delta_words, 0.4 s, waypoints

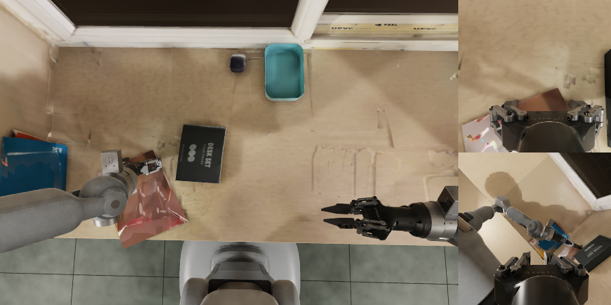R 187 636 -55, -100 0 5, 4 67 74, 25. L -299 903 98, -1 91 40, 100 0 3, 99. Camera 905, -3 99 12, 100 4 0

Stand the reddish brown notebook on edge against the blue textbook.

R right 0 tipaway 0 open 1 L right 3 near 43 tipnear 1 close 1
